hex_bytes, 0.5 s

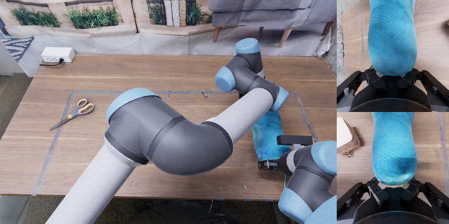R 366 739 297, 1 95 30, 100 1 -4, 85. L 379 741 557, 40 89 -22, -91 41 2, 85. Camera 795, 0 81 58, 100 0 0

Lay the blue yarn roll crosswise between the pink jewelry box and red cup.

8007B16C288780E6630038E49426478547566AF001
